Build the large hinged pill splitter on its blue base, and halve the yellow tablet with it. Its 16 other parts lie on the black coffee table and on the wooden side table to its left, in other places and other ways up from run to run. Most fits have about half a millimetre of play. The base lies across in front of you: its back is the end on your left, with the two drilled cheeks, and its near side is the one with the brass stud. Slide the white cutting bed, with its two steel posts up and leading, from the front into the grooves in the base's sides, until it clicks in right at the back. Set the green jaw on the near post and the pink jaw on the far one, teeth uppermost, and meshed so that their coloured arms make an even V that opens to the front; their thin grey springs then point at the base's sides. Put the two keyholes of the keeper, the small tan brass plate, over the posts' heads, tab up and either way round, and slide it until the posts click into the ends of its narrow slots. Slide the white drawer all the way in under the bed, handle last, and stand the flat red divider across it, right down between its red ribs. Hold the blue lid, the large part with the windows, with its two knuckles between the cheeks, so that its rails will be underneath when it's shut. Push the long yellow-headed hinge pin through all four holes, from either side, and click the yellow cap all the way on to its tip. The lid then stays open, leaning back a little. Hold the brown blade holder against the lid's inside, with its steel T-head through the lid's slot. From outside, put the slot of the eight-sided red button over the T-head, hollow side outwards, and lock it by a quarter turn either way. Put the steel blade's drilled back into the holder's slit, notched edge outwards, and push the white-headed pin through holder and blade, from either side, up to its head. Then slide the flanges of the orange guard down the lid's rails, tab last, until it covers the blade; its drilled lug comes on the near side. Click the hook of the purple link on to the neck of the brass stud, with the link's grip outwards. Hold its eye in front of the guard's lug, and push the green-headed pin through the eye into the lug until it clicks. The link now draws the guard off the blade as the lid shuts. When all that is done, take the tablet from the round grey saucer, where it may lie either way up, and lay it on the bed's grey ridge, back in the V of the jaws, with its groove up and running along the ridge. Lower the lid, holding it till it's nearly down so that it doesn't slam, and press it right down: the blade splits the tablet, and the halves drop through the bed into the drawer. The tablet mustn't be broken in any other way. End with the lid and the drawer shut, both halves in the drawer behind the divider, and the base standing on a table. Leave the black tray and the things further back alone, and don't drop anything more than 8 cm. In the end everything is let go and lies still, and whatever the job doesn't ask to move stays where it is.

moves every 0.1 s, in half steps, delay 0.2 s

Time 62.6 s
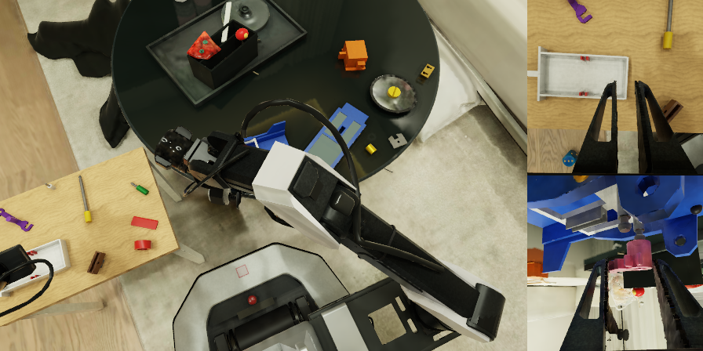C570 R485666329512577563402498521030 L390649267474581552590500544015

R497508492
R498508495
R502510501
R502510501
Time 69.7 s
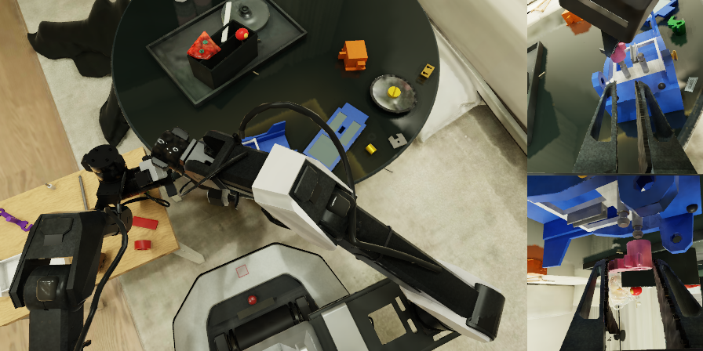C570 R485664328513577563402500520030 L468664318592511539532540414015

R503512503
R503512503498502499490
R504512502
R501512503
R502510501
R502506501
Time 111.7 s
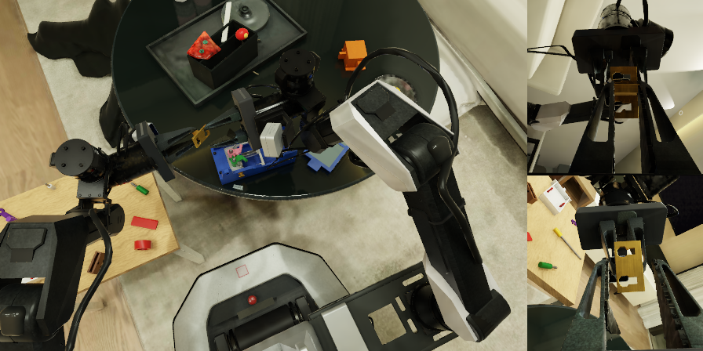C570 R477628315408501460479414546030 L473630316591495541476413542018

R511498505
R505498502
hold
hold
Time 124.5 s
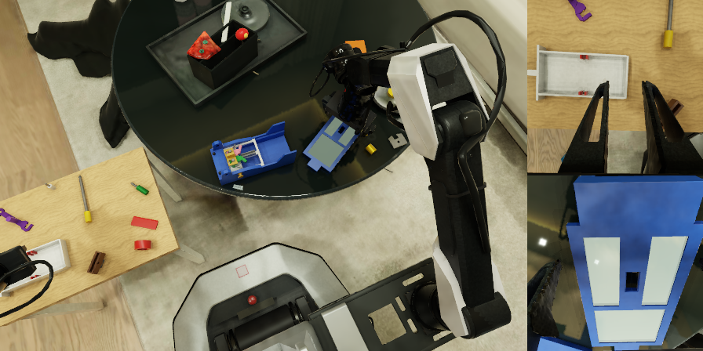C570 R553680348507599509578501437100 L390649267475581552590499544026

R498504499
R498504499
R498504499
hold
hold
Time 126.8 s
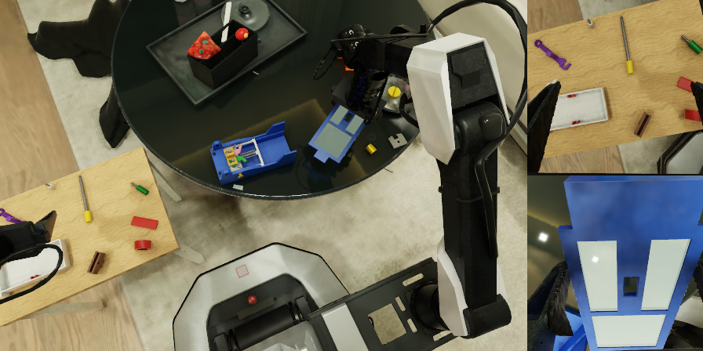C570 R553664349504599513581504442084 L404629280480574565598511518099

R400376539545494518490 L613430561515542520500
R390386532543496521490 L619442562513542519500
R378400509534496526490 L628460561513542519500
R370410488526496531490 L630476562514540517500
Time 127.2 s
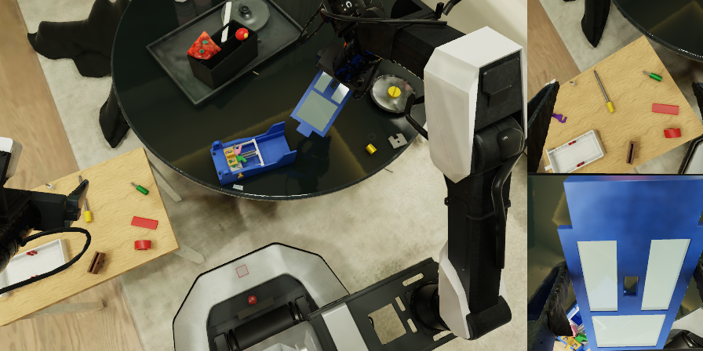C570 R538641357495592539583525450084 L424612292491563577596525491100

R369430459512496532490 L634496557514538517500
R371442441504494530490 L635508556512536516500
R380460416492494527490 L638528548511536516500
R386470401485492528490 L637540546511534514500
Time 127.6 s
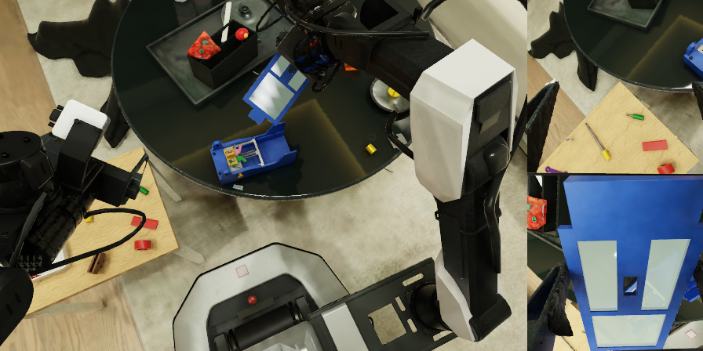C570 R514628353479584550576546454084 L449607303505554584586540469100

R416484413485492520490 L632558537510530513500
R444492429486494511490 L627568534508528512500
R471496461493498506490 L586560529503518508500
R489494486 L545544527499508502500
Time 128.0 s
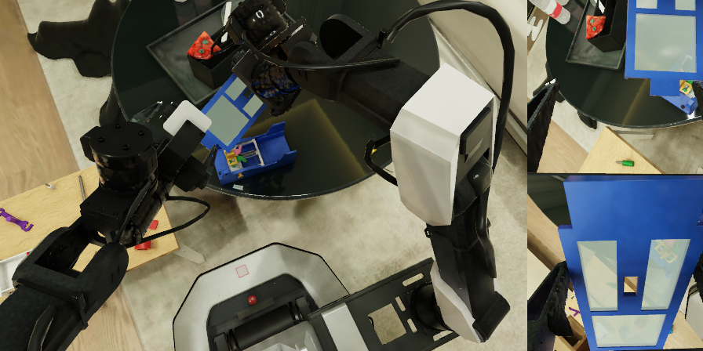C570 R495625336464584540570553451084 L475613311520548586573551454100

R496490498 L513522519
R497488501 L505504509
R497488501
R497488501
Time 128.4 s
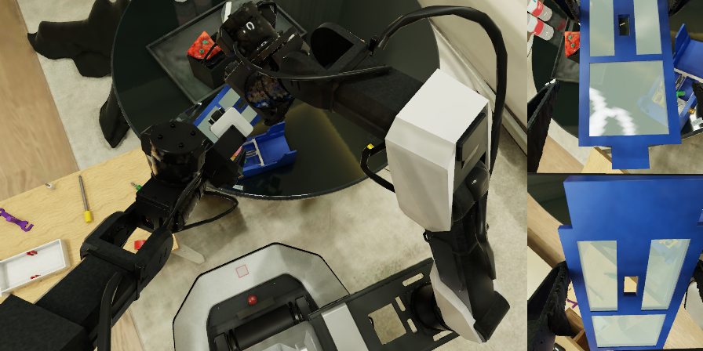C570 R493625332464585537570551450084 L484621315524549584568553450100

R497490501
R497496501
hold
hold
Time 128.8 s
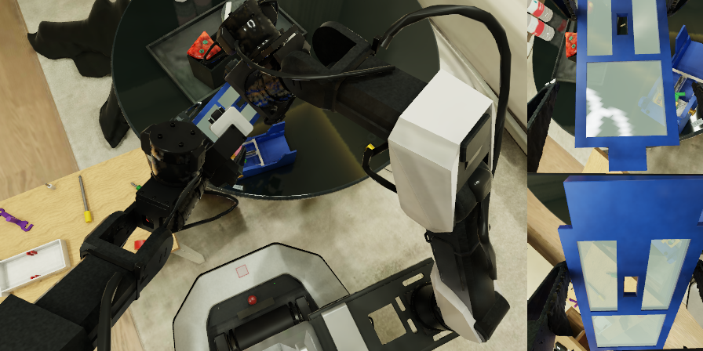C570 R493624332463585538569553451084 L484621315524548584568553450100

hold
L497510512500498500500
L497516523498496499500
L496524524
L495522515
L495518511497498501500
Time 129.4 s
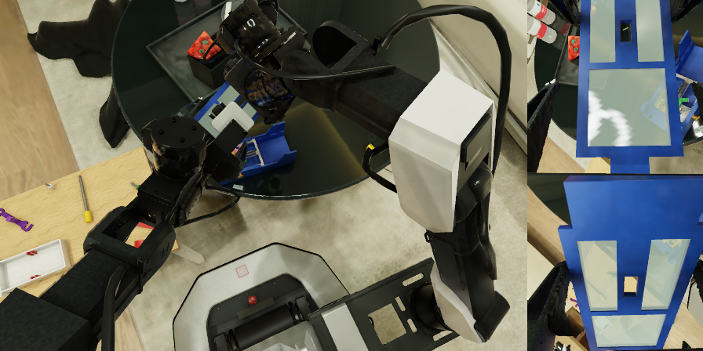C570 R493624333463584538569553451084 L485621318523547585569553451100

L500512511
L499516513498498499500
L499518513
L499518513497496501500
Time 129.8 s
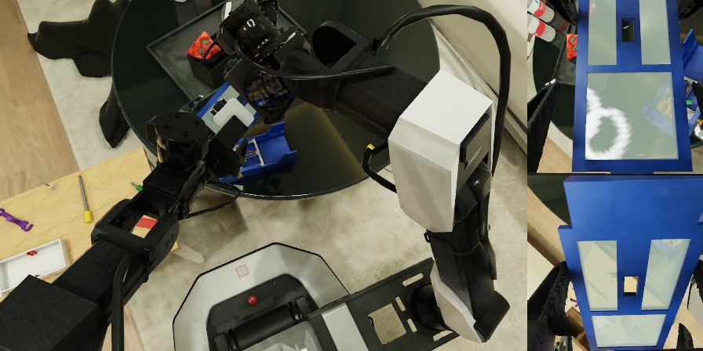C570 R493624333463585538569553451084 L485623320523548585569553451100

L499516513
L499512506
L499510502
L498506499
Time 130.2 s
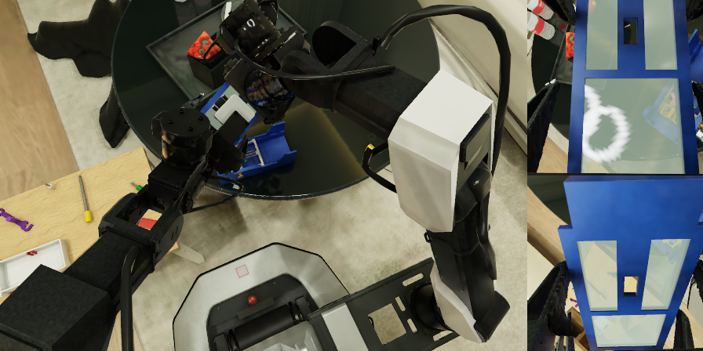C570 R493624333463584538569553451084 L485625323522548585570553452100

L498506499
L498504499
L498504499
L500504500
L500504500
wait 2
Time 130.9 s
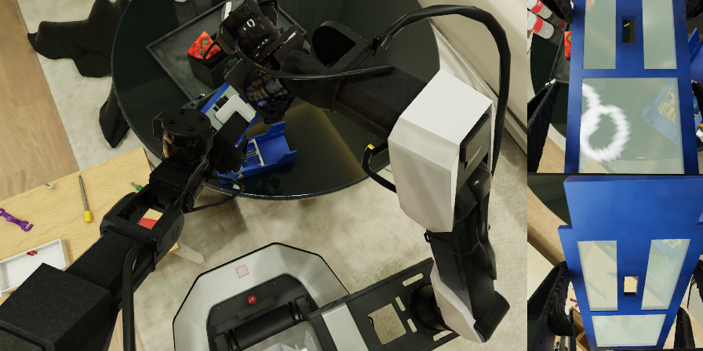C570 R493624333463585538569553451084 L485626323522549585570553452100

L500500500500500500471
L500500500500500500471
L500500500500500500483
L499500502500500500487
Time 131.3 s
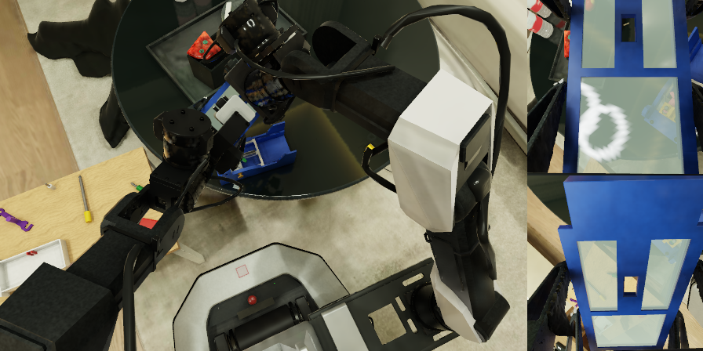C570 R493624333462584538569553451084 L485626323522549585570552452086

L499500502500500500487
L499500502500500500488
hold
hold
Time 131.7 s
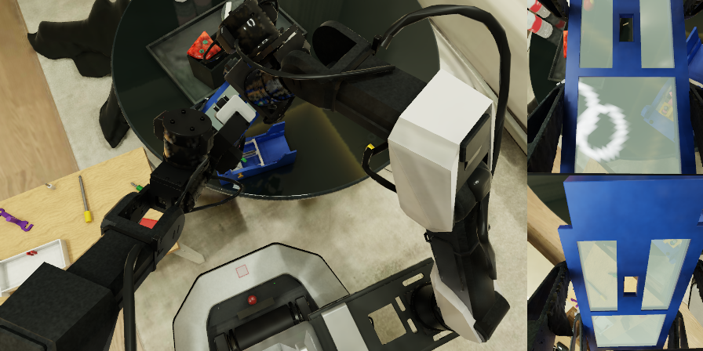C570 R493624333462584538569553451084 L485626323522549584570552452084

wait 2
R501500498500500500514
R500500500500500500508
hold
L501492498
L503488499
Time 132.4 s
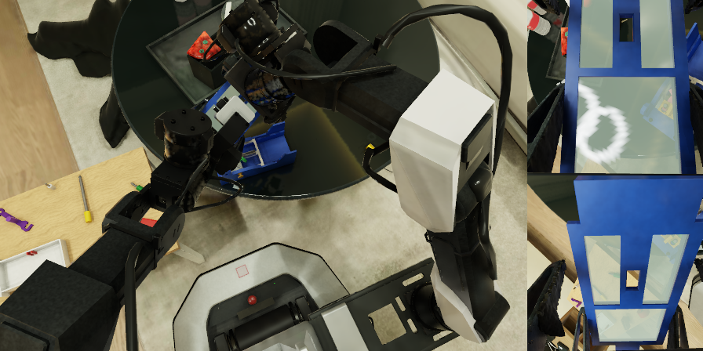C570 R493624333462584539569553451092 L484628323521550584570552451084

L503490499
L503490499
R508480492 L503492499
R513460486502500501500 L500496500
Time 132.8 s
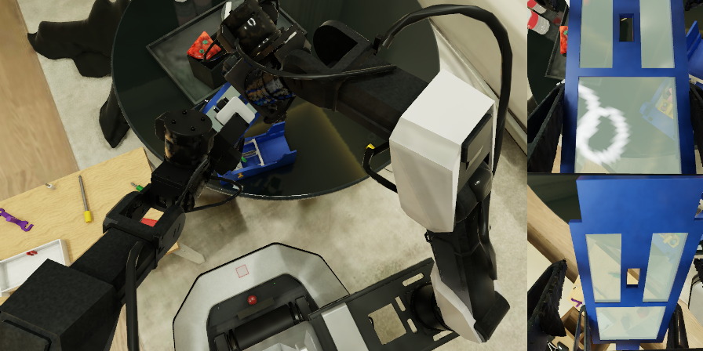C570 R493624333462584538569553451092 L484628323521550584570552451084

R516448483
R519446482
R512466488
R504486495
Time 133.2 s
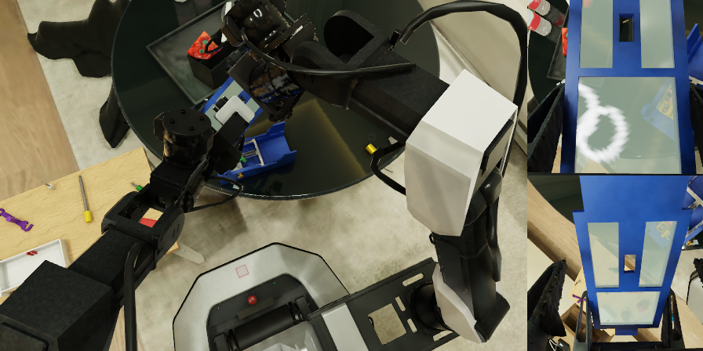C570 R495618331462584539569553451092 L484627323521550584570552451084

hold
hold
hold
R486500498507484499509 L507526490495500487490
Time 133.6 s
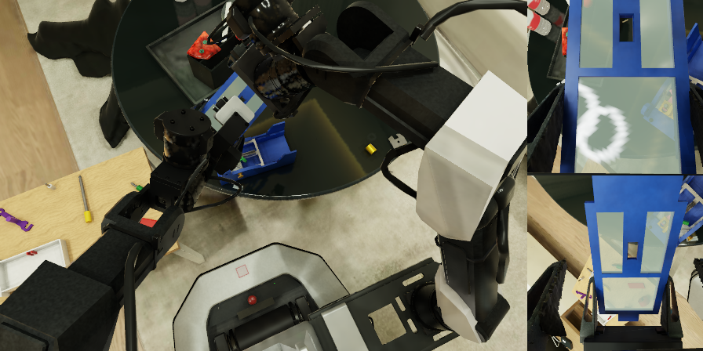C570 R496614330461583540568555451092 L484627323521550584570552451084

R472498499514470498509 L512554479489500475490
R454492495526454496505 L507580470477500457490
R444490493535442496500 L500592470470496441490
R440488487537438495500 L481582478465494436490
R445488486540440494500 L472570485462494437490
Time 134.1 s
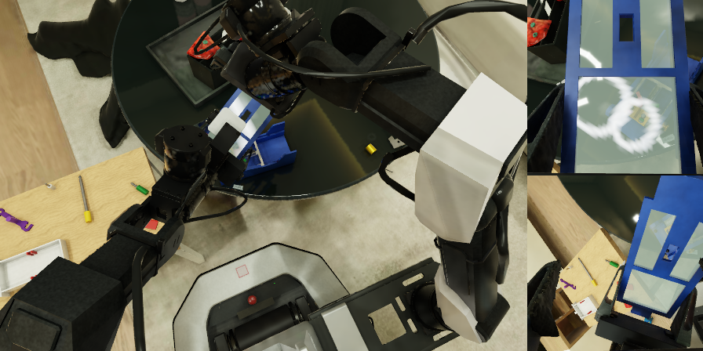C570 R490613330454579541579557479100 L487636318534550579581527448084

R443484486544442495500 L461550494460492438490
R444484484544444495500 L456536500460492438490
R447480481545446496500 L443520505461494439490
R449480482548446495500 L435512508460496438490
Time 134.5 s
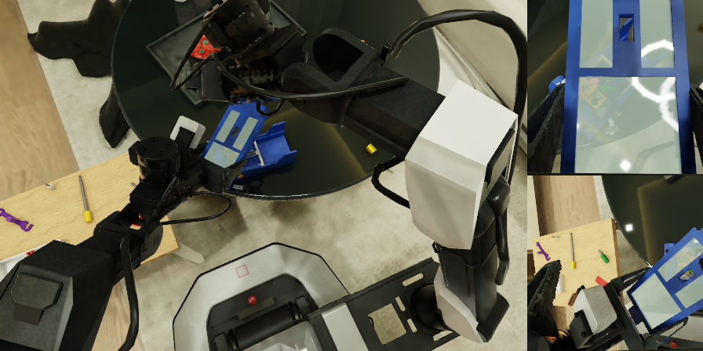C570 R479610328440569540580550533100 L483647315556549567583472452084

R451482476550448496500 L417500509457496439490
R451478476552450497500 L407492507456496441490
R455480473554452498500 L390478501457498444490
R455476473555454498500 L380470495459500445490
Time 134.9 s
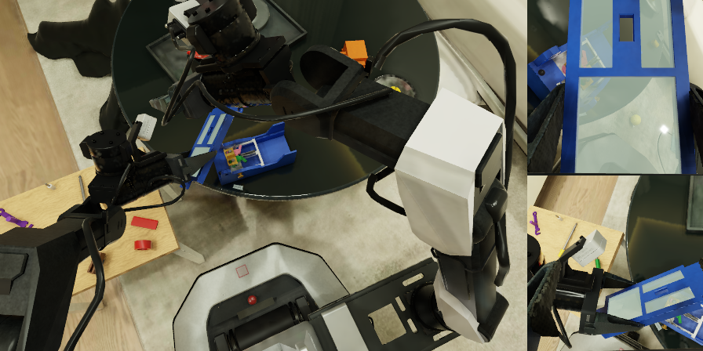C570 R468606324427558537559526576100 L471647315575537554559425470084

R459478469555456498500 L370456488463500451490
R458476466559456500500 L368448481467502455490
R463476466561460501500 L373434476476498461490
R464474467561462501500 L377428472482496468490
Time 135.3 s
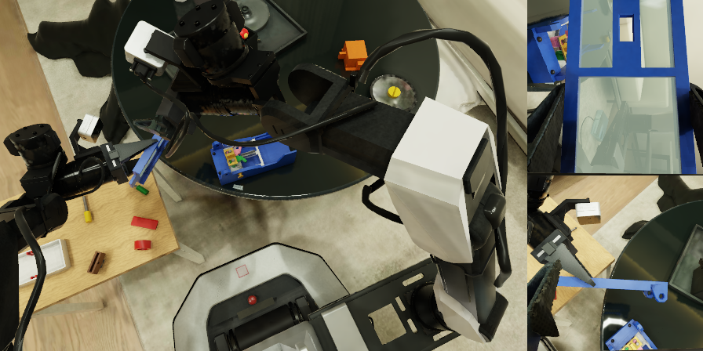C570 R459601319417545532529488595100 L449638313588519544524403495084

R468472464563462502500 L391418465486490478490
R469472462562464503500 L399406462487484485490
R469482462560468503500 L438392457489482495490
R468488464562470503500 L471388457488482503490
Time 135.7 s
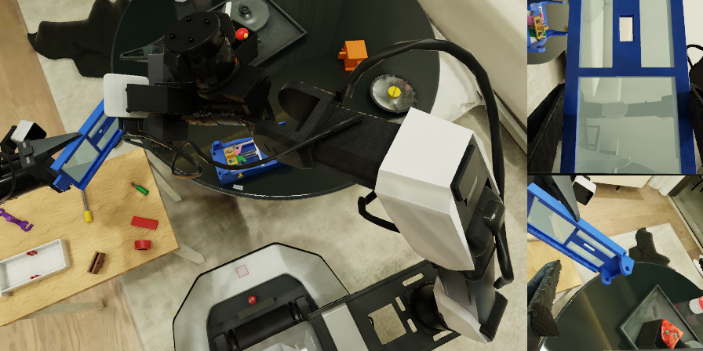C570 R452595313409532525503445583100 L426624307588507546503401510084

R470496480538482504500 L528392466475478511490
R471502496513494501500 L566400479463474514490
R479506502 L598414495456470511490
R491504500 L606428512448462508490
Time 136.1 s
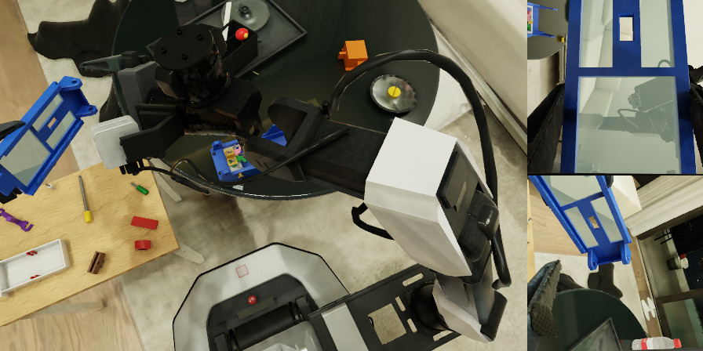C570 R447591308404522519493420559100 L422605301578519559503404527084

L587444517462468501490
L567454517476476494490
L532478512486488496490
L514494504
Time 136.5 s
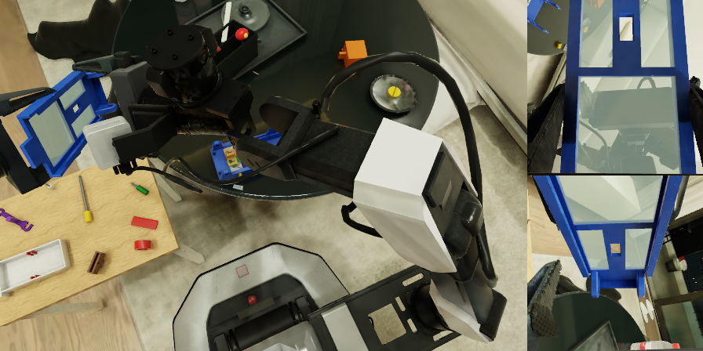C570 R445592308404522518493419558100 L440592303561542567495417556084

L501504503
L501510503
L501508503
L499508502
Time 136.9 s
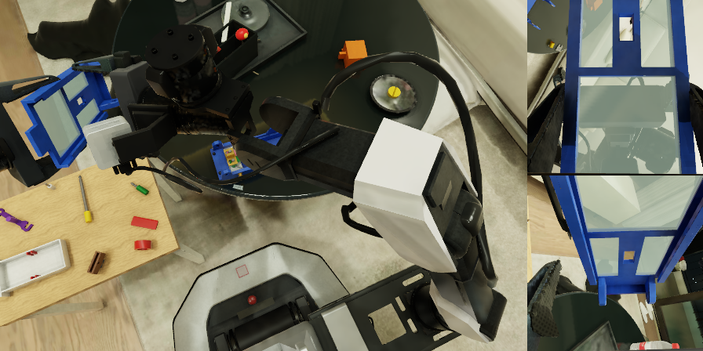C570 R445592308404522518493419558100 L442589304559543568492419558084

L500506500
hold
hold
hold
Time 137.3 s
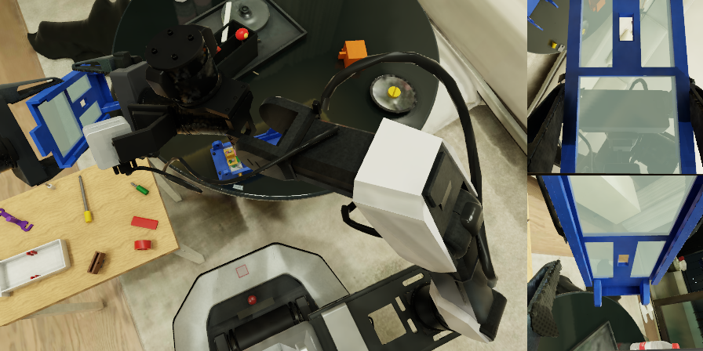C570 R445592308404522518493419558100 L442591304559544567492420559084

hold
R488504501
R478508501498498499500
R475514502
R483512503496498498500
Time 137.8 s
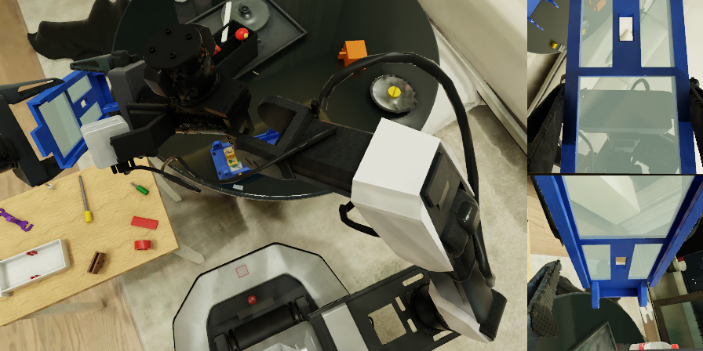C570 R444592308404522518493419558100 L442591304559544567492420560084

R486510502
R488504503
R486506502
R486508502
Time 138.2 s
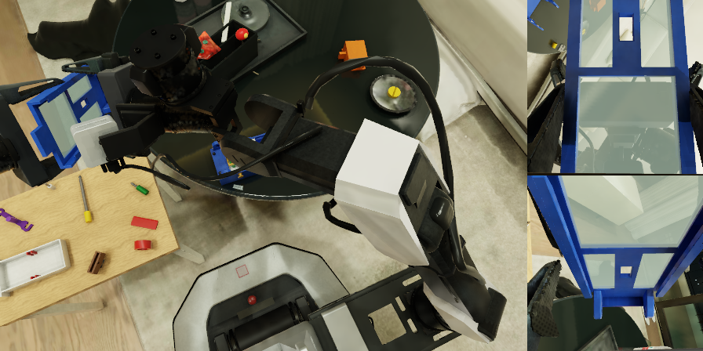C570 R440594309404523517491420559100 L442591304559544567492420559084

R484510502
R488508501497498501500
R493504501
hold
